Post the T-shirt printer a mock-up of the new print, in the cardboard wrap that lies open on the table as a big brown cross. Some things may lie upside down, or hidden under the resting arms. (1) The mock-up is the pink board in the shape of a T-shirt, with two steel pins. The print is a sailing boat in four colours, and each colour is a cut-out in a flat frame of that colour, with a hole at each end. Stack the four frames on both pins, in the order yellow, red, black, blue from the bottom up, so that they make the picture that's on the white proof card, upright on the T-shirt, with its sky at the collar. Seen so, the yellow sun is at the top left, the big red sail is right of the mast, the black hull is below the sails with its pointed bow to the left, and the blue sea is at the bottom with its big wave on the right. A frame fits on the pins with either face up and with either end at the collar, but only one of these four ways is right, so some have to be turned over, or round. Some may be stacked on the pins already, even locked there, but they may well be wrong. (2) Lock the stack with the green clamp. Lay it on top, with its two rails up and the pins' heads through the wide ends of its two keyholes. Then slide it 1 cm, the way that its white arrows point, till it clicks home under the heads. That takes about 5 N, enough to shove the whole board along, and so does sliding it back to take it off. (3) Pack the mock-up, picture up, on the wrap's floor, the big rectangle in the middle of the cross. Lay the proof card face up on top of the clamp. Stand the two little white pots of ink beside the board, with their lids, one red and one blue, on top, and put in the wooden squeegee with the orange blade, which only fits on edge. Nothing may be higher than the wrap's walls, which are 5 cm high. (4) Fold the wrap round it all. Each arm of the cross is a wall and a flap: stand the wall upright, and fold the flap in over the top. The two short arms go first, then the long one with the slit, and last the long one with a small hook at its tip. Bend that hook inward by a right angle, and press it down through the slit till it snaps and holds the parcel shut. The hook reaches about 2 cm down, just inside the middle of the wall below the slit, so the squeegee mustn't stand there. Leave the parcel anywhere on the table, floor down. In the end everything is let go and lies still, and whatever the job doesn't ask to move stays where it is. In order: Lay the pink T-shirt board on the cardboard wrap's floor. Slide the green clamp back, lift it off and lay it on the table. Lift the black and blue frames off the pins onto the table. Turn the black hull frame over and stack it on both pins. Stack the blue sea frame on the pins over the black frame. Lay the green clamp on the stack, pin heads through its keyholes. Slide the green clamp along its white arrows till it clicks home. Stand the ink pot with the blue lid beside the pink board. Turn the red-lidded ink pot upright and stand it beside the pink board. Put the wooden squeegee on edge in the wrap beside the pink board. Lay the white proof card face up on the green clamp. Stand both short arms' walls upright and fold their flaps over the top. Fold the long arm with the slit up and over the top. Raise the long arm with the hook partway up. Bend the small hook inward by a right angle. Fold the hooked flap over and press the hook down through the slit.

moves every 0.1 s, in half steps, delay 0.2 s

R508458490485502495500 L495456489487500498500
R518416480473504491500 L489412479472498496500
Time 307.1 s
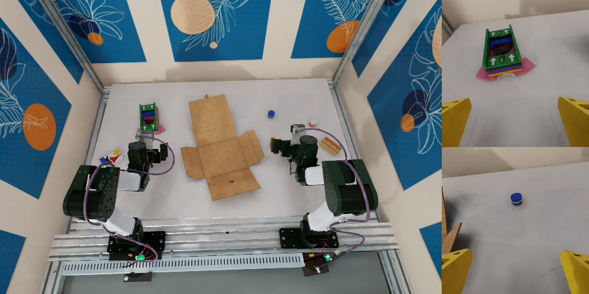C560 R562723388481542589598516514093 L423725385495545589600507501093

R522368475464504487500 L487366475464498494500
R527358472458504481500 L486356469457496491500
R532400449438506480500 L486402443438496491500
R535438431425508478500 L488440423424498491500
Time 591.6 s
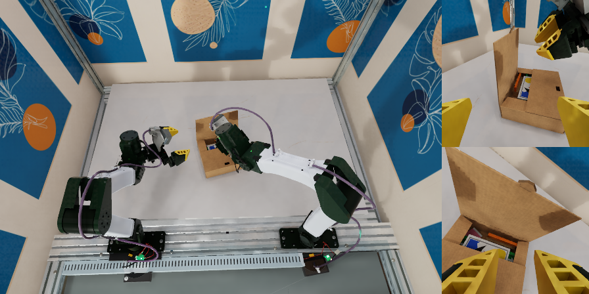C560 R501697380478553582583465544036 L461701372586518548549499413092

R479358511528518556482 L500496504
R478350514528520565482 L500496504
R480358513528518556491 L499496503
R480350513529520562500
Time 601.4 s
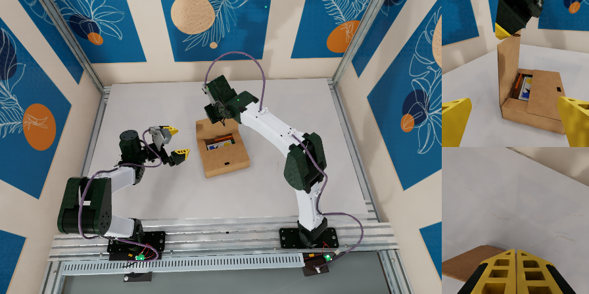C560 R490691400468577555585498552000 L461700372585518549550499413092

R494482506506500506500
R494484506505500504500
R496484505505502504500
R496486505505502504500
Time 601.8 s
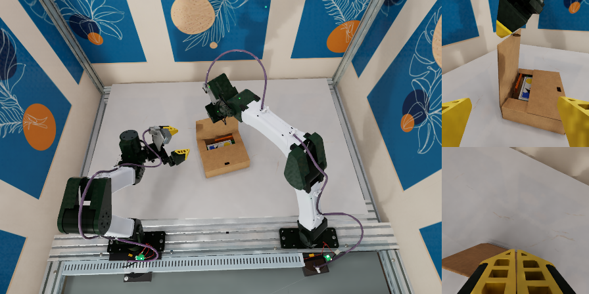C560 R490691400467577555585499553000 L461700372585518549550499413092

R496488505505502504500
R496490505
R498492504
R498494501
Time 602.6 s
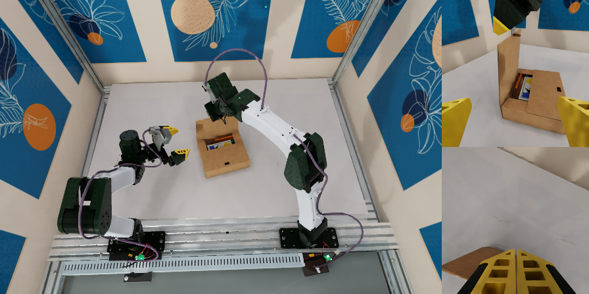C560 R489689401465575557585500553000 L461700372585518549550499413092

R502500496
R502500496
R502500496
R502500496
hold
R502498499
R502496499
R502494499
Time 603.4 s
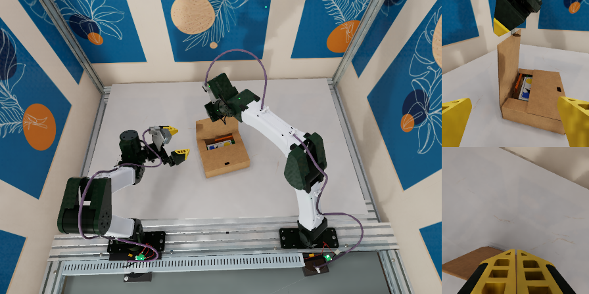C560 R490690401466575556585500552000 L461700372585518549550499413092

R502496499
hold
hold
hold
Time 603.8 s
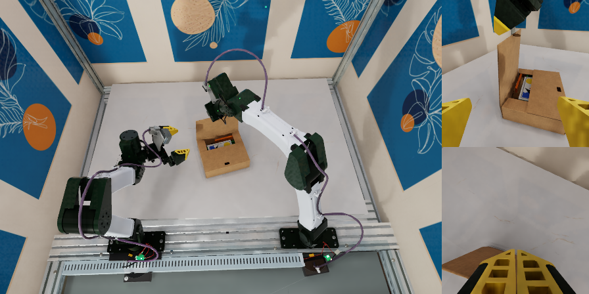C560 R490689401465575557585500552000 L461700372585518549550499413092

hold
R504514491496496498500
R505524481492492495500
R508530453489492493500
R509528431488492491500
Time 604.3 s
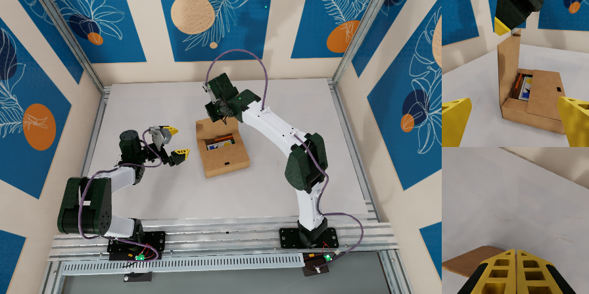C560 R491691399466576555585500552000 L461700372585518549550499413092

R515530418485492491500
R513540410484492489500
R513548407481494488500
R514550412481496488500
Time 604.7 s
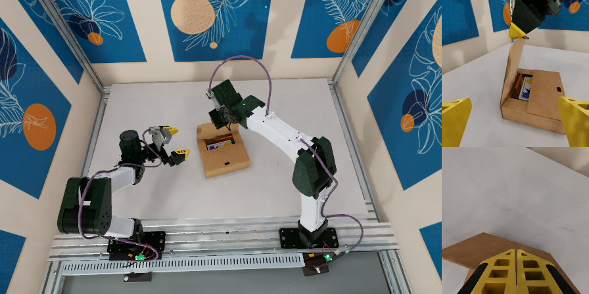C560 R494692390467578552584500554000 L461700372585518549550499413092

R515558418481498488500
R516568420482500485500
R518568426483500487500
R515572437485500488500
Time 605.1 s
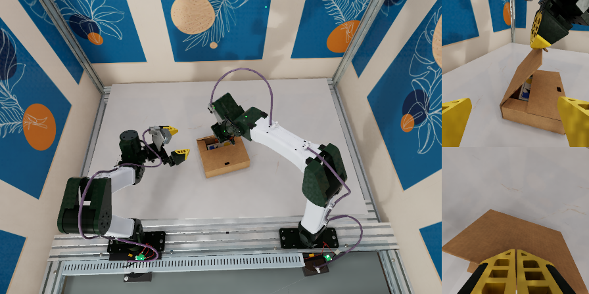C560 R496699378469583546583501555000 L461700372585518549550499413092

R512576443486500490500
R511574449489500490500
R509572457489500490500
R506564468492500491500
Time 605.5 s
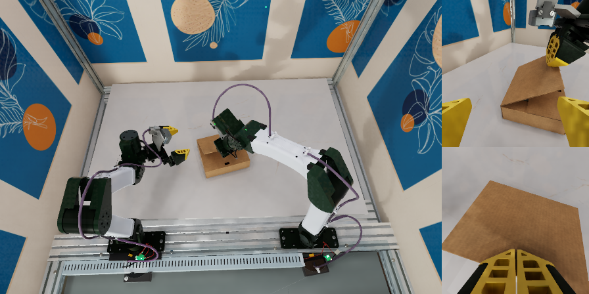C560 R499708370472587541583501555000 L461700372585518549550499413092

R503546479494500494500
R503544482494498494500
R503546482496498493500
R501540483496498493500
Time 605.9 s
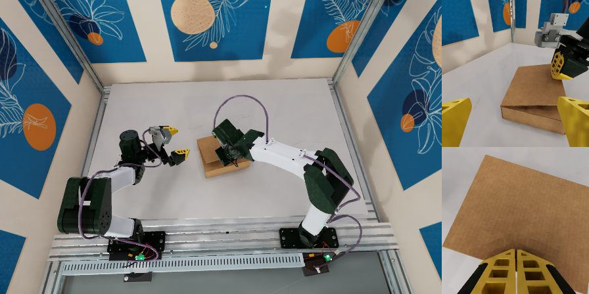C560 R500716366474588539584501555000 L461700372585518549550499413092

R502540485496498493500
R500538486494498494500
R500542486494498494500
R502538487494498494500
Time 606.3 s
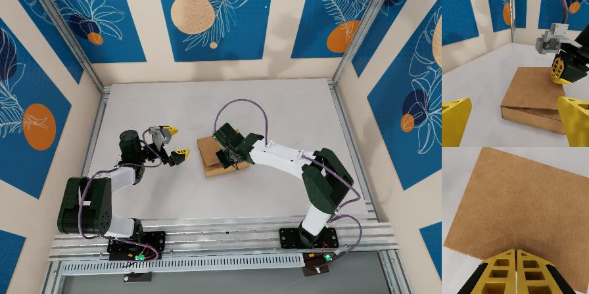C560 R500719365473588539584501555000 L461700372585518549550499413092

R502540487493498493500
R502542487493498493500
R502546487493498493500
R502544487493498493500
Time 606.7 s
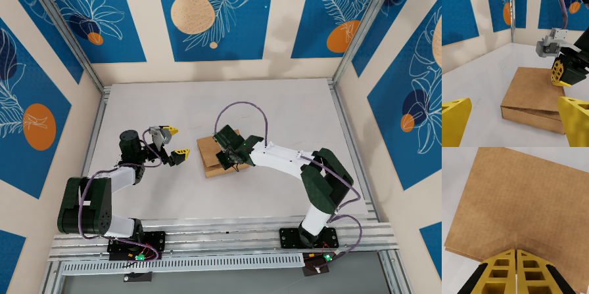C560 R500721365473588540584501555000 L461700372585518549550499413092

R502540487492498491500
R502536487492498491500
R502536487492498491500
R502536487492498491500
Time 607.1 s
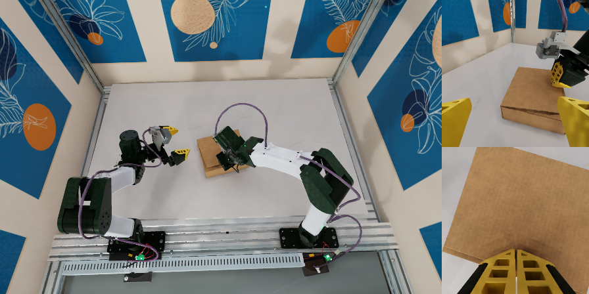C560 R500722365472587540584501555000 L461700372585518549550499413092

R502536487492498491500
R502534487492498491500
R503526489493498493500
R503524489493498493500
R505516490495498496500
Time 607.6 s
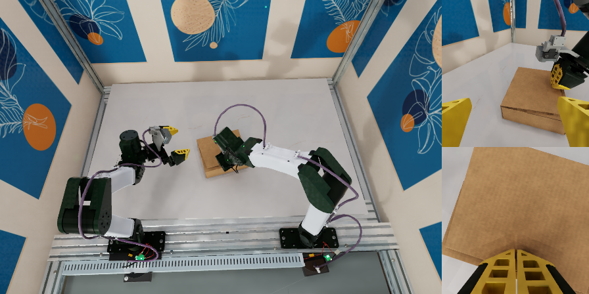C560 R500724365474588539584500555000 L461700372585518549550499413092

R505514490495498496500
R505514490495498496500
R505514490495498496500
R505514490495498496500
R505514490495498496500
R505514490495498496500
R506514491495500496500
R506514491495498496500
R506514491495498496500
R509472488495498496514
R511428484495498496507
R533404458495498496540
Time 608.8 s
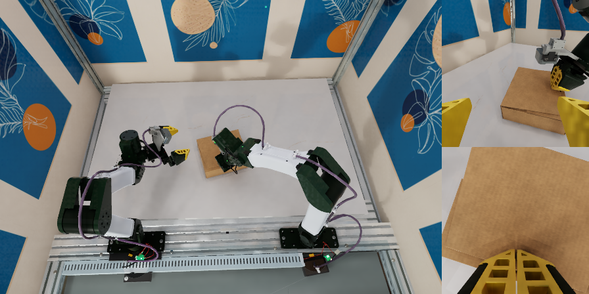C560 R500724365475588540584499555003 L461700372585518549550499413092

R552384440498500501540
R552382444505502509540
R544398457508502509540
R537436468504502507537
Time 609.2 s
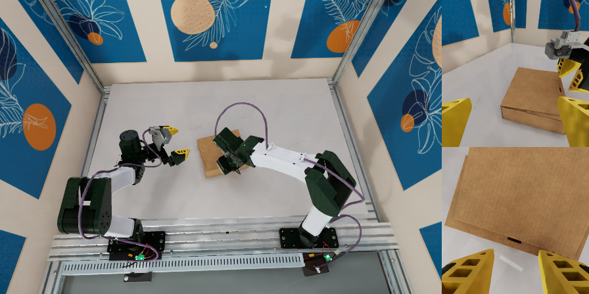C560 R505715356478591535583499556056 L461700372585518549550499413092

R531458474502502503519
R528458480505504504505
R519450486507502507500
R515446491509502511500
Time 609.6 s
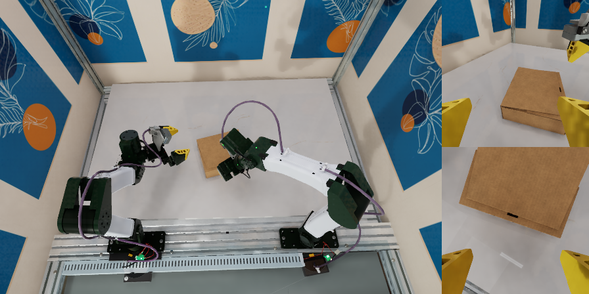C560 R510712351479592533583498556093 L461700372585518549550499413092

R515448493509502511500
R516450492508504509500
R514450492508504509500
R510452496510502508500
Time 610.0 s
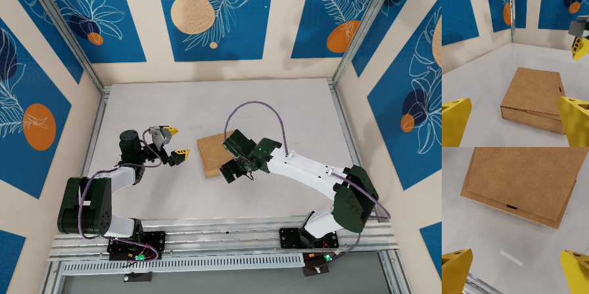C560 R512710349479592533583499556093 L461700372585518549550499413092

R507456500511502510500
R505456504511502510500
R506456506511502510500
R504456507511502510500
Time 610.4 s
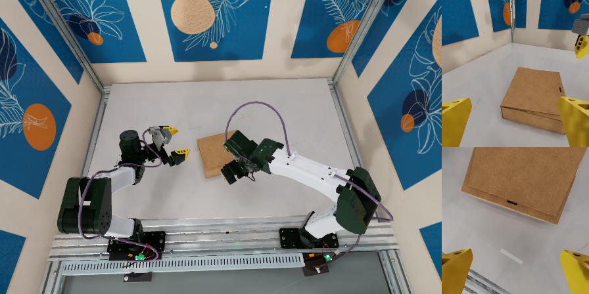C560 R512709348480593532582499557093 L461700372585518549550499413092

R504456507511502510500
R503460508511502510500
R503472508509502506500
R501484509505502504500
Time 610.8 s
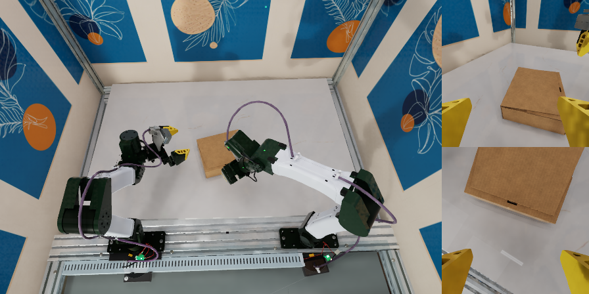C560 R513706348477591534583500556093 L461700372585518549550499413092

R501492509
R500494507
R497494507
R496494505
R496494505
R496494505
R497496502
hold
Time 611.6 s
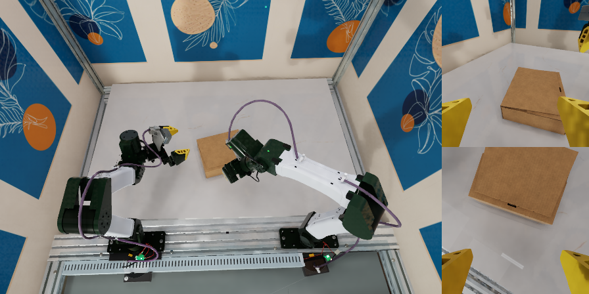C560 R513704348476590536583500556093 L461700372585518549550499413092

hold
hold
hold
hold
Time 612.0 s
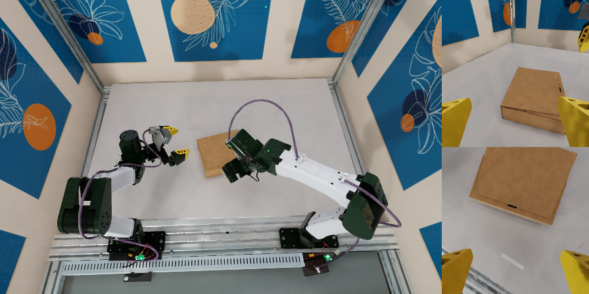C560 R513704348476590536583500556093 L461700372585518549550499413092

hold
hold
hold
hold
